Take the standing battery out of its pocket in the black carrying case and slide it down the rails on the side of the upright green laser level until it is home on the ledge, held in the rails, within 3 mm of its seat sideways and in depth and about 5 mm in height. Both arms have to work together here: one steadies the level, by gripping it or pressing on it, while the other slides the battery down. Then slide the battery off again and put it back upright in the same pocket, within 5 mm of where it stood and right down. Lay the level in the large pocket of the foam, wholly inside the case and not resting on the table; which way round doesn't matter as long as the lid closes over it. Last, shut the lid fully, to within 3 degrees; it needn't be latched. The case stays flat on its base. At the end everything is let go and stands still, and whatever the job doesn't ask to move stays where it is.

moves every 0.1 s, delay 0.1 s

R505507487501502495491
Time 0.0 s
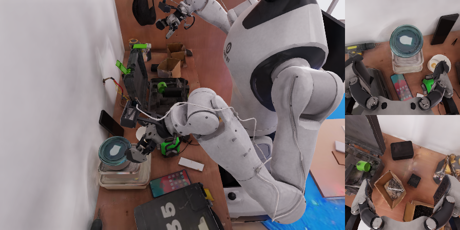C548 R488627512426557464456499590121e602628520 L473624337420560505509504599121e577633299

R509514475502504490491
R511517468503503488494e509481511
R511517469503503488490e508474516
R513519469504503488491
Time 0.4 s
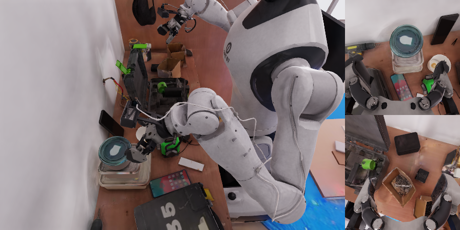C548 R491631503432567470462503593111e603624522 L473624337420560505509504599121e577633299

R512518469504503488495
R512517468503503488491e490473518
R512517467503503488491e485468521
R513518468504503488494
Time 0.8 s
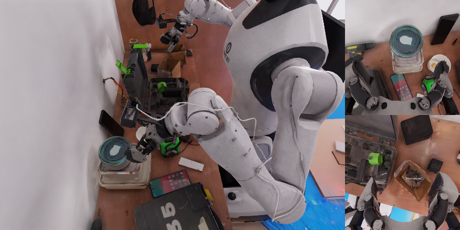C548 R495638491442578478470505595100e600615529 L473624337420560505509504599121e577633299

R513517467503503488491
R513516467503503488492
R513515467503502489494
R512514468504502489490
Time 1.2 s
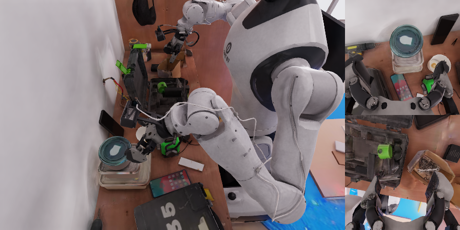C548 R501645478455588484478507597089e587601536 L473624337420560505509504599121e577633299

R512514468504503489492e445442505
R511513469504503490495
R508510481503501493500
R508509482503501493491
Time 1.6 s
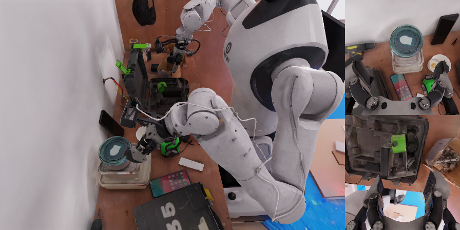C548 R505649465468594489484506599081e566581536 L473624337420560505509504599121e577633299

R509511474502504491492
R511513469503503490495e442435461
R506508484504502494500e462451468
R504508482505503494492e464463464
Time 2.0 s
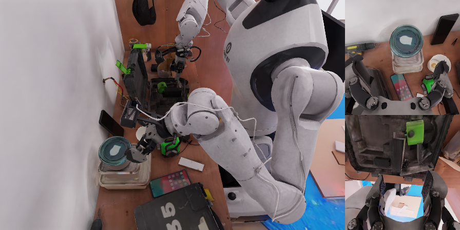C548 R510654455480598492489506599074e549565527 L473624337420560505509504599121e577633299

R508510474504504491492
R510512469503504490494
R506509479502502494500e475486467
R504511482502501495494e478490469
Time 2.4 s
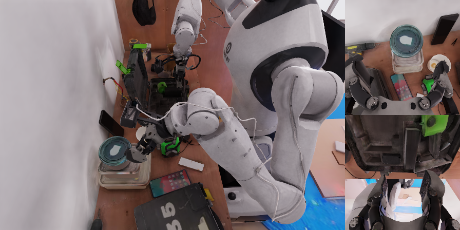C548 R514657444491600497496503600066e535556513 L473624337420560505509504599121e577633299

R505514482502503495494
R505514480501502495500
R505511485501501495500e486493473
R502511491e491487474
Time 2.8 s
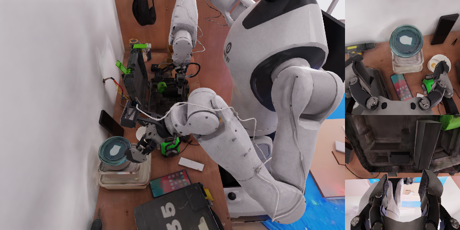C548 R516662437499600498500502600060e527555503 L473624337420560505509504599121e577633299

R498511498
R498510499
R500509498e497491482
R500508499e498486479
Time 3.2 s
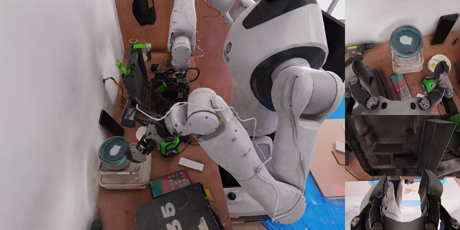C548 R516666435500600499500501600060e524552496 L473624337420560505509504599121e577633299

R497506502
R497505500
R499506498e499491483
R500506498e499489479
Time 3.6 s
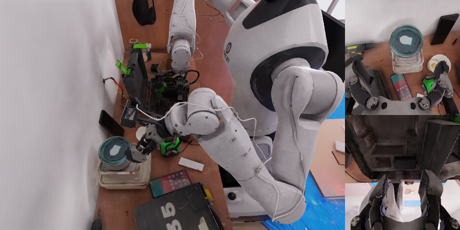C548 R516669434500600499500501600060e523549490 L473624337420560505509504599121e577633299

R498503502
R498501501
hold
hold
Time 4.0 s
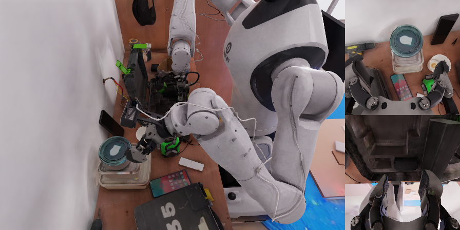C548 R516670434500600499500501600060e523547486 L473624337420560505509504599121e577633299

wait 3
R499504501
R499509502500501500500
R500512503
R501513502e495502489
R501513501e496501487
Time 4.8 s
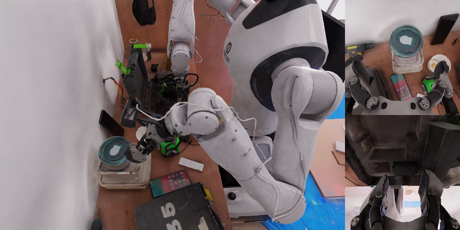C548 R515673435500600499501501600060e522548485 L473624337420560505509504599121e577633299

R501511502
R502509501
R502505500
R501504500
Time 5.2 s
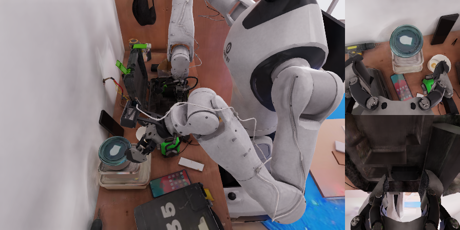C548 R515677435500600499501501600060e520550482 L473624337420560505509504599121e577633299

R501505500
R501507501
R501507500
R501506500
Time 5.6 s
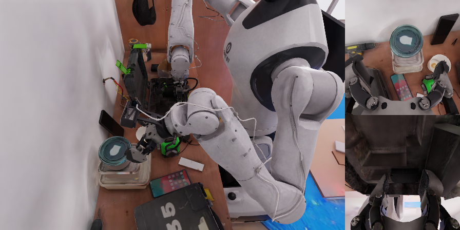C548 R515678435500600499501501600060e520551481 L473624337420560505509504599121e577633299

R502504501500500500484
R502502501500500500484
R502501500500500499490
R502501500500500499491
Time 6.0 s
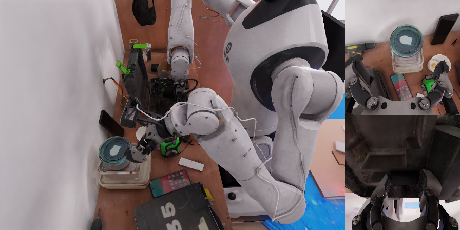C548 R515679435499600499501501600054e519552481 L473624337420560505509504599121e577633299

R502501500500500499491
R502501500
R502501500
R502501500
R502501500
R502501500
R502501500
R502501500
R502501500
R502501500
R502501500
R502501500
R502501500
R502501500
R502501500
R502501500
R502501500
R502501500
R502501500
R502501500
R502501500
R502489500
R502477500
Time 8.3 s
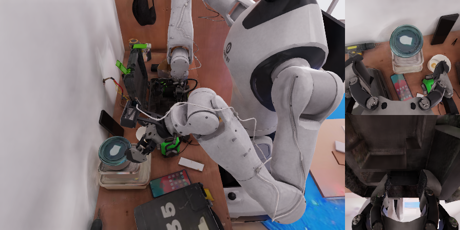C548 R515679435500600499501501600054e520551481 L473624337420560505509504599121e577632299

R499470499 Le501486485
R499469499 Le502482480
R499466497
R499463495500499501490e523471500
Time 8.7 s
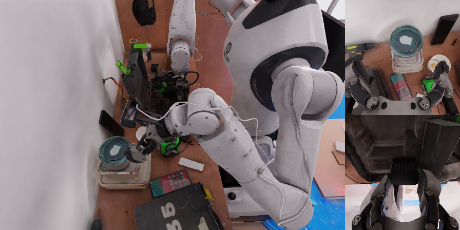C548 R516668435501600500501500600054e525544483 L473624337420560505509504600121e577628294

R498468495e521473496 Le501487488
R495476492500492502490 Le501483485
R495481488500487501490
R493485485499484501490
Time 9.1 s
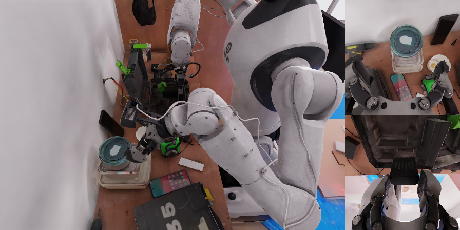C548 R516657433501600500493500600054e531535482 L473624337420560505509504599121e578624291

R491489484499483501490 Le500488491
R492494486500484501490e501495484 L507509510501501504483e514493492
R493496486500485501490 L513518517501502508483
R495497490500489501490 L516523519501502505489
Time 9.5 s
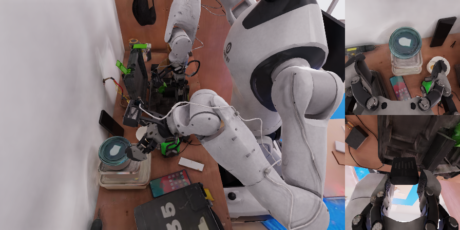C548 R513654427501600499470501595054e532533477 L474624339417555506510504599110e581622289

R494496489500488501490 L517524519502501504481
R494497488500485500490 L517524522502502507483
R495497489500488500490 L516523520502502505489
R496498490500489500490 L517524520502502504481
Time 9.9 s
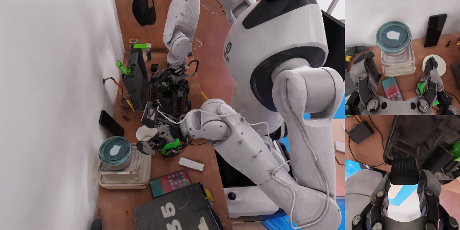C548 R511653423501600499453501588054e532533473 L479632346412546509511503599088e592626291

R495497488500486500490 L517523522502502507483
R495498490500489501490 L516523519502502505489
R495498489500488501490 L517525518502502504481
R495497487500484500490 L519524520502502506482
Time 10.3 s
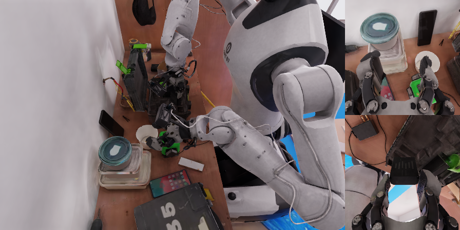C548 R509652419500600500438500578054e531533469 L485639354407536512514502599067e602628294

R495497489500489500490 L517522516502501503489
R495498489500488500490 L520520511501501501500
R495498486500483500490 L525517509500501502500
R493497483500482501490e495506493 L532519507
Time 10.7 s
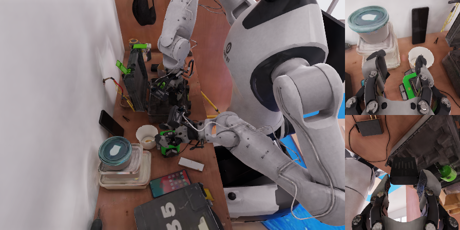C548 R507651415501600500423501564054e531533465 L492646360405529514515501599053e610628297

R493496484500482500490e494506494 L533517504e529487503
R494497483499481499490 L530516504e527488504
R493497483499481500490 L527517503
R493497483500482501490 L520520503
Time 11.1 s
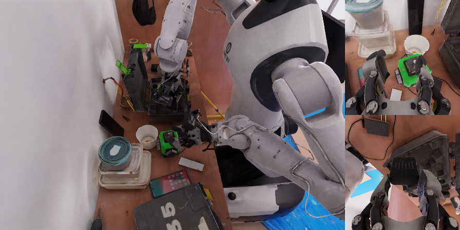C548 R504650409501600500408501540054e529535462 L504652362405528515516502599053e619624298

R493497484500482501490 L515522503
R494497484500482500490 L508514501
R493497484500482500490 L503506500
R493497482499482500490 L501501500e505501505
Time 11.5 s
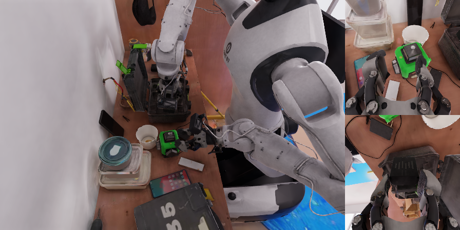C548 R501649403501600500401501514054e528537457 L508658362406529515516502599053e623622299

R494497482499483500490 Le506501506
R496498481500484500490
R497500480500486501490
R498500486500492501490e493510497
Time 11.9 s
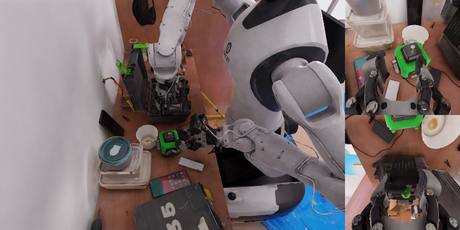C548 R499648396501600501401501489054e527540453 L509658362406529515516501599053e624622300

R500501489e493510500
R502502489
R502502489499499500490
R502502491
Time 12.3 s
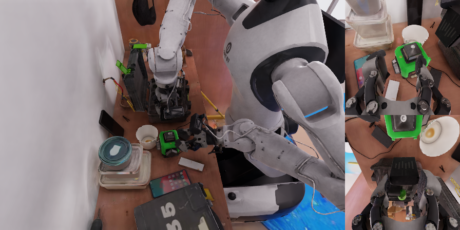C548 R499649391500600501401500484054e525543451 L509658362406529515516501599053e625622300

R501501492
R501501493e495508500
R501501493e494509501
R501501493499499499490
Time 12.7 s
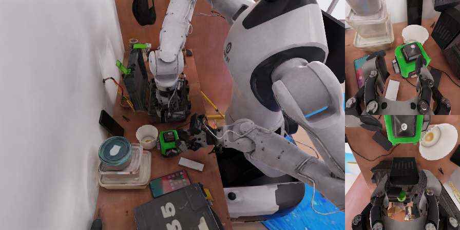C548 R500650389500600501401500483054e524545450 L509658362406530515516501599053e625622300

R500500494
R500500496
R500500498
hold
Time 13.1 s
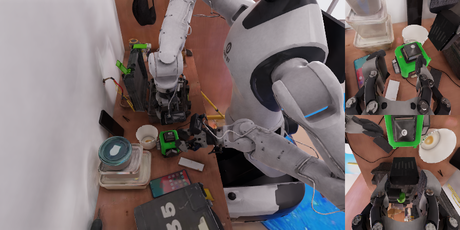C548 R500650387501600500402501483054e523547449 L509658362406530515516501599053e625622300

hold
R500503497501500496490 L497505502
R499507494501499493490 L495511503
R498507495501500496490 L496508503
R499507496501500496490 L497506502
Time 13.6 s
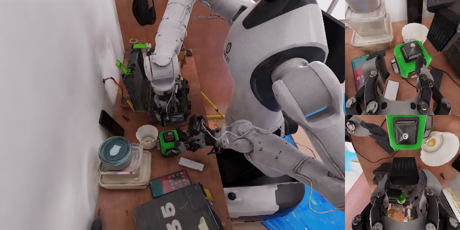C548 R499652386506600501402506482054e521550448 L508661363406530514516502599053e624624302

R500507496501500495490e491519500 L497506502
R499506497500500496490e490518502 L497506502
R501506497 L498505502
R499505498 L499505501
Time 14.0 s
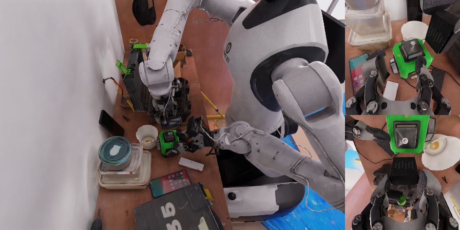C548 R499654385511599503402512481054e519556447 L507663363406530514516502599053e624626303

R499505499 L499505501
R499503499 L499505501
Re496508504 L500505501
Re495508505 L501507500
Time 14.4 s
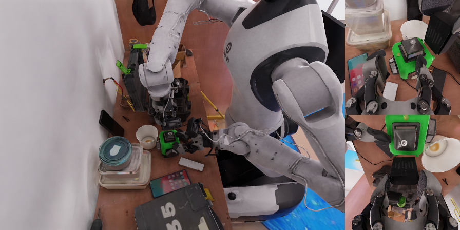C548 R499656385512599503403512481054e518557447 L506665364405529515516502599053e623626304

L501506500
L501506500
L502506500
L502506500
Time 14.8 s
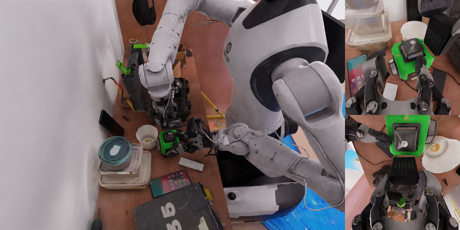C548 R499656384512599502403512481054e517559448 L506665364405528515516502599053e623627304

L502506500
L502506500
L502506500
L502506500
L502506500
L502506500
L502506500
L502506500
L502506500
R500503500 L502506500
R500506500 L502506500
R501508500 L502506500
R501508500 L502506500
R502505498 L502506500
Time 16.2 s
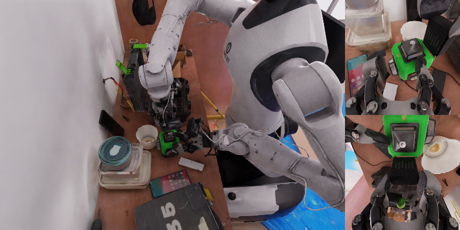C548 R499658384512599502402512482054e517560448 L506665364405528515516502599053e623627304

R502503497e497510500 L502506500
R500501497e496510501 L502506500
R499501497 L502506500
R497500498 L502506500
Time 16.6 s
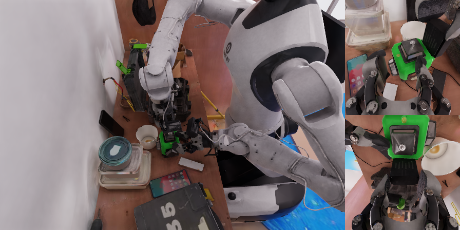C548 R499659384512599502402512482054e516562448 L506665364405528515516502599053e623627304

R497500498 L502506500
R500501499500500503490 L502506500
R502502500499500507490 L502506500
R504502500498500508490 L502506500
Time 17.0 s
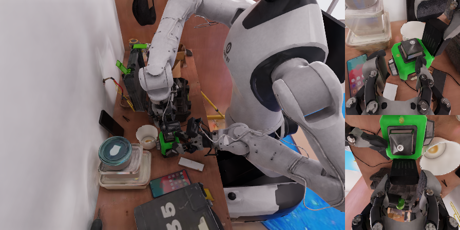C548 R498659384509600502402509482054e516562448 L506665364405528515516502599053e623627304

R504501501498500508490e500495508 L502506500
R503503501499499505490e498500507 L502506500
R502504501 L503506499
R501503501 L503506499
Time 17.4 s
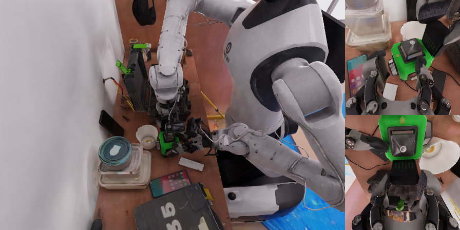C548 R499660384500600500402500481054e516561451 L506665364405528515516502599053e623627304

R501502501 L502506500
R501501501 L502506500
R501501501 L503506499
L503506499
L502506500
L502506500
L503506499
L503506499
L502506500
L502506500
L502506499
L503506499
R500507500 L503506500
R500514500 L502506500
R501518500 L502506499
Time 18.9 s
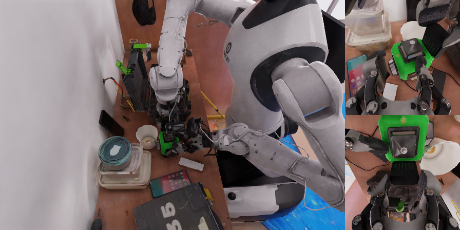C548 R499662384500600500402500481054e515562451 L506665364405528515516502599053e623627304

R501516500 L503506499
R501511499 L503506499
R500509499497500499490 L502506499
R500508499495500499490 L502506499
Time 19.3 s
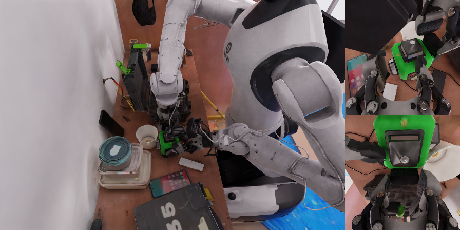C548 R499668384500600499402500481054e515565450 L506665364405528515516502599053e623627304

R501506499496500499490 L503506499
R502506499492500498490 L503506499
R502506499487500497490 L502506499
R502505499485500496490 L502506499
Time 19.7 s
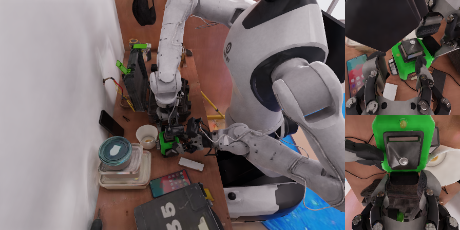C548 R499670384502599489402500481054e513566455 L506665364405528515516501599053e623627304

R502505499485500496490 L502506499
R503506500485500496490 L502506499
R503506500485500496490 L503506499
R503507500492500497490 L503506499
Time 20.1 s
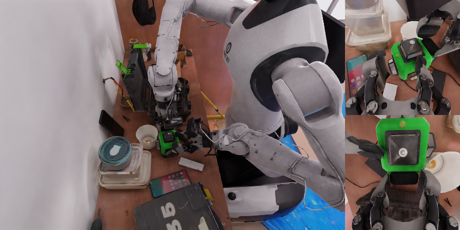C548 R499671383506594468402500480053e512568467 L506665364405528515516502599053e623627304

R503507501e500501500 L503506500
R503507501 L503506500
R503507502 L503506500
R503507502 L503506500
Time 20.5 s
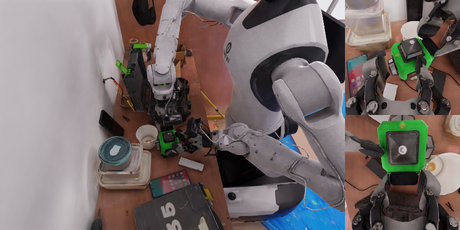C548 R499671383508593463402500481054e511569470 L506665364405528515516502599053e623627304

R503507502 L503506500
R503507502 L503506500
R503507502501500500514 L503506500
R503507502501500500508 L503506500
R503506502 L502506500
